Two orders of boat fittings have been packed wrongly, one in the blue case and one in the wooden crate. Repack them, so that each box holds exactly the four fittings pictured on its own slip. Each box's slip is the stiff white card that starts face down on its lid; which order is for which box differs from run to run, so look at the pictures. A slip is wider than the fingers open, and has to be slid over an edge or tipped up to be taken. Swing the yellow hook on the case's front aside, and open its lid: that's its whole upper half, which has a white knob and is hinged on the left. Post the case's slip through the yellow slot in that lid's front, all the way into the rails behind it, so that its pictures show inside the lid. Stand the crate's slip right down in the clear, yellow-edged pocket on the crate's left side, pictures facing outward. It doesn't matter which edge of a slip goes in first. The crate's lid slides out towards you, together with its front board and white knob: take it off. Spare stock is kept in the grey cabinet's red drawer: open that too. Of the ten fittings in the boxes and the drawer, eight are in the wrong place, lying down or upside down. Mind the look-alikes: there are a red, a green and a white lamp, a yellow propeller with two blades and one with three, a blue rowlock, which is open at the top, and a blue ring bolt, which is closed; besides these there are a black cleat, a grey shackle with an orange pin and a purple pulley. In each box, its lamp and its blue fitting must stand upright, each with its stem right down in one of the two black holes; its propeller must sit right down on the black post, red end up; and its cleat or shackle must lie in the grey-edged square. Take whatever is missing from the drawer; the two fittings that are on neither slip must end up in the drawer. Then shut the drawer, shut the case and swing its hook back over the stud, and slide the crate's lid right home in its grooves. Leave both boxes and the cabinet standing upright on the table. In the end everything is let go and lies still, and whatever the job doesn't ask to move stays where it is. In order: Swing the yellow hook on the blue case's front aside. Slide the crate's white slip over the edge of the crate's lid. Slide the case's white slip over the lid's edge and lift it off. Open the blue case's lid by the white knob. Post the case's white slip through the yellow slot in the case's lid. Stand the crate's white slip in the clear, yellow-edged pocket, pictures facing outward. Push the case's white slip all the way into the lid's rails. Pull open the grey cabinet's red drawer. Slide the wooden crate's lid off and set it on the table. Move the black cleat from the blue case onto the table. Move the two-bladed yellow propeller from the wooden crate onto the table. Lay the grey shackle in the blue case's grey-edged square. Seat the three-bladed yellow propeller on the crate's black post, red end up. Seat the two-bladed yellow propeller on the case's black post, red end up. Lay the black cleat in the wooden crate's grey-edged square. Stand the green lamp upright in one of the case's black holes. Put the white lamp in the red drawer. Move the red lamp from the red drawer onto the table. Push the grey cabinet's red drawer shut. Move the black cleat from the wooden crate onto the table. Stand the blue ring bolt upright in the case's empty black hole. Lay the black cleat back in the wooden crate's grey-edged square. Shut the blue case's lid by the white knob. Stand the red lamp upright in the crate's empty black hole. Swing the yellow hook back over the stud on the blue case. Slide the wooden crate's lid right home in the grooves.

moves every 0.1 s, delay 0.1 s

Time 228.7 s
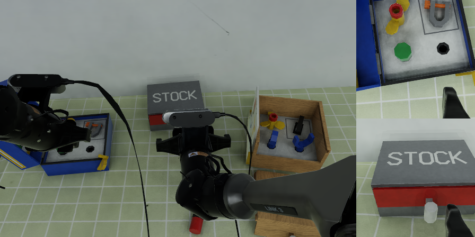C548 R501630358501536593600502498029 L446613337505588547600498492032

R503495495
R503495495
R502495495
R501495496
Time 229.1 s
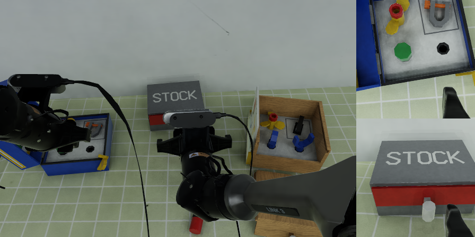C548 R502629357501535594600501498029 L446613337505588547600498492032

R500497498
hold
hold
hold
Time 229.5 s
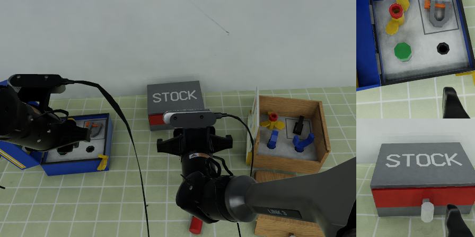C548 R502628357502535594600501498029 L446613337505588547600498492032

R498497513497496508500
R496493526494492515500
R497483536492490522500
R499472540492489526500
R501461535493490525500
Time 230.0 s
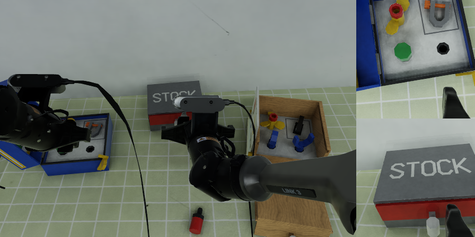C548 R502626363490541591599516503029 L446613337505588547600498492032

R502454529493491524500
R505452522494492520500
R507451518494492518500
R511451514494493516500
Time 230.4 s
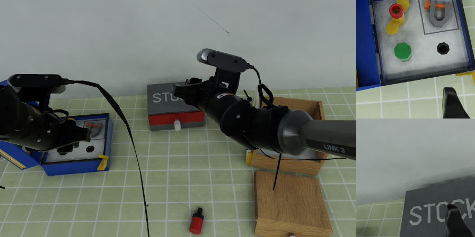C548 R504612373473543586590542508029 L446613337505588547600498492032

R514451511493493514500
R516455506493494512495
R516460503494495510495
R522464499490496508500
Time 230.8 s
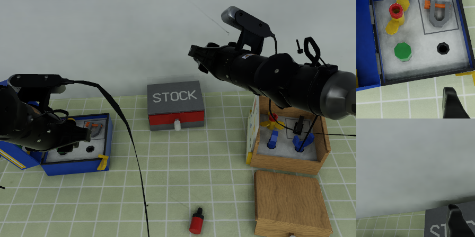C548 R508597376461544581582556510027 L446613337505588547600498492032

R528465496487496507500
R537480492481499501500
R544493490479500497500
R544513488477503493500
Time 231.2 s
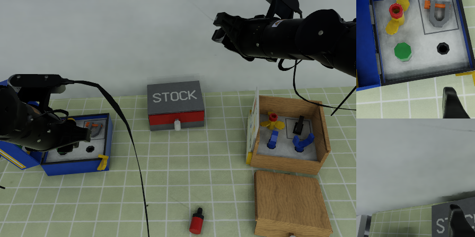C548 R518587374455553572578563503025 L446613337505588547600498492032

R543527488476504490500
R539534489477505488500
R538538490479506487500
R537543491479507487500
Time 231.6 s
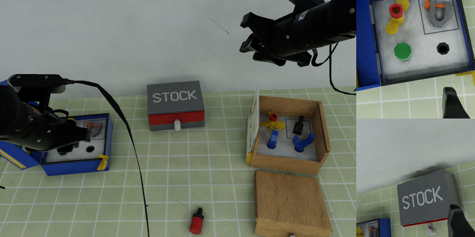C548 R531593370464573559583553485025 L446613337505588547600498492032

R537547491479507487500
R537547490480508486495
R537546489481508486495
R537545489482508485500
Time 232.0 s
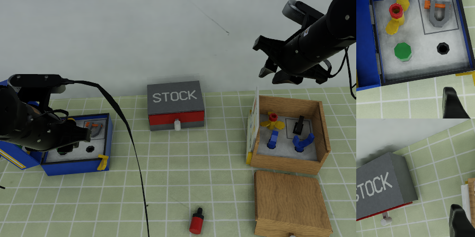C548 R540605367477586545588538471023 L446613337505588547600498492032

R537544488482507485500
R538543487482508484500
R539542485482508484500
R536537486484507485500
